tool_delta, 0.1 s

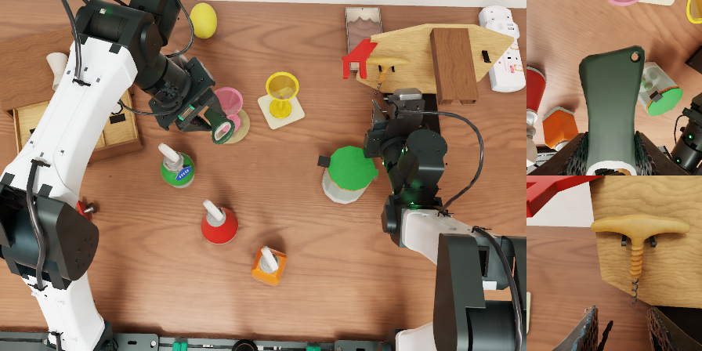R 221 740 387, -9 28 95, 99 -2 10, 31. L -77 665 323, 51 85 -8, 73 -39 55, 31. Camera 869, 0 95 32, 100 0 0

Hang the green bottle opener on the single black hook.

R508485473516509489501 L454527511489485489469
